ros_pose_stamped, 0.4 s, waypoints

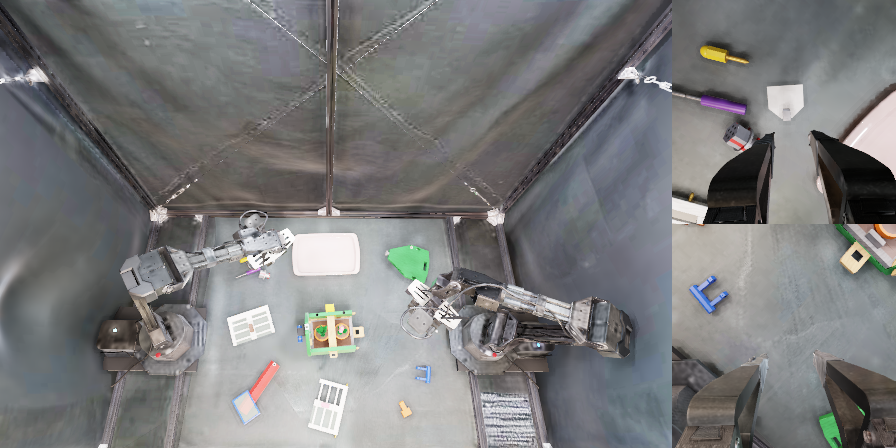R 26 -244 166, -24 24 -94, 70 71 1, 35. L 249 183 65, 20 16 -97, 66 -76 1, 27. Camera -208 8 1243, 44 -2 -90, 0 -100 3
right_pose: {position: {x: 0.0264, y: -0.2440, z: 0.1662}, orientation: {x: -0.372, y: -0.912, z: -0.069, w: 0.159}}
right_gripper: {position: 0.0346}
left_pose: {position: {x: 0.2489, y: 0.1825, z: 0.0654}, orientation: {x: -0.929, y: -0.347, z: -0.122, w: 0.040}}
left_gripper: {position: 0.0265}

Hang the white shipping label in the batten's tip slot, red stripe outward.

right_pose: {position: {x: 0.0264, y: -0.2439, z: 0.1665}, orientation: {x: -0.372, y: -0.912, z: -0.069, w: 0.159}}
right_gripper: {position: 0.0352}
left_pose: {position: {x: 0.2457, y: 0.1833, z: 0.0587}, orientation: {x: -0.929, y: -0.347, z: -0.119, w: 0.046}}
left_gripper: {position: 0.0256}
